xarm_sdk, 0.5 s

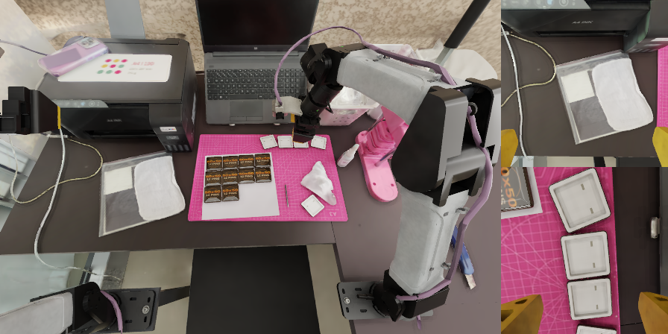R 450 -158 81, 8 24 -97, 99 -9 6, 65. L 285 358 313, 47 2 -88, 2 -100 -1, 94. Camera 56 0 562, 48 -3 -88, -3 -100 2
right.set_servo_cartesian([449.6, -157.5, 81.5, 176.3, -14.2, 85.9])
right.set_gripper_position(581)
left.set_servo_cartesian([285.3, 357.5, 312.6, -179.2, -28.0, 0.6])
left.set_gripper_position(850)

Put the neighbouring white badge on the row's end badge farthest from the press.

right.set_servo_cartesian([450.9, -146.4, 53.7, 180.3, -14.3, 90.7])
right.set_gripper_position(577)
